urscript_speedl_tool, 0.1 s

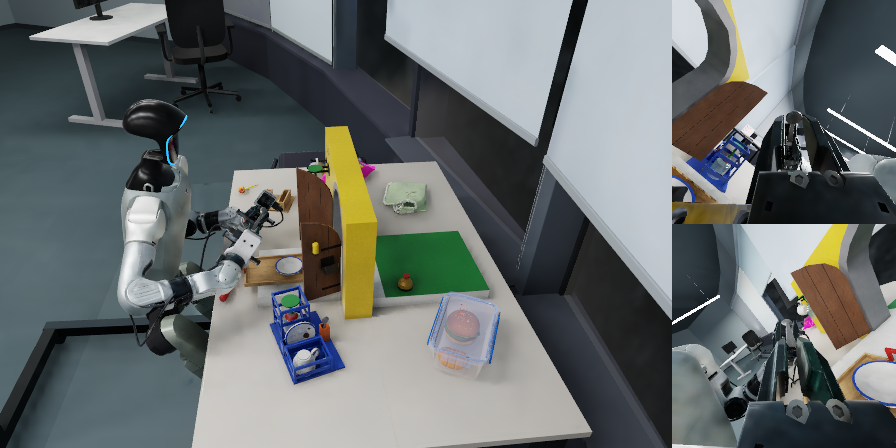R -210 718 1024, 31 -22 92, 80 59 -12, 8. L -196 711 1089, 40 -66 -64, -80 -59 12, 18. Camera 909, 0 57 82, 100 0 0

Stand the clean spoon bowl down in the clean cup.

speedl(in_tool([0.002, 0.005, -0.001, 0.00, 0.00, 0.00]), a=5) # right
rq_move(255) # right
speedl(in_tool([0.000, 0.000, 0.000, 0.00, 0.00, 0.00]), a=5) # left
rq_move(153) # left
